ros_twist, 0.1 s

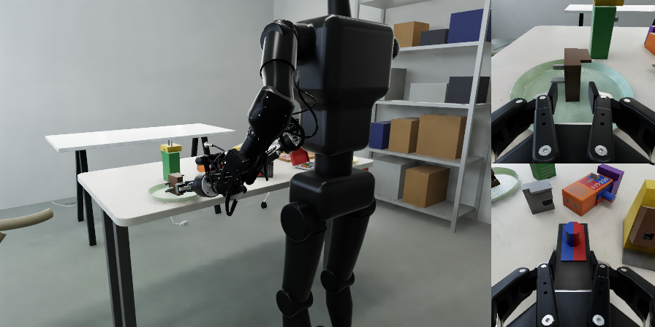R 312 63 54, 53 62 -59, 75 -66 -1, 45. L 242 424 44, 97 8 -24, 8 -100 0, 41. Camera -728 878 369, 79 -57 -23, -59 -81 0

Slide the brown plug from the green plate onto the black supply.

right_twist: {linear: {x: 0.000, y: 0.000, z: 0.000}, angular: {x: 0.00, y: 0.00, z: 0.00}}
right_gripper: {position: 0.000}
left_twist: {linear: {x: 0.054, y: 0.009, z: -0.017}, angular: {x: -0.02, y: -0.02, z: 0.04}}
left_gripper: {position: 0.042}
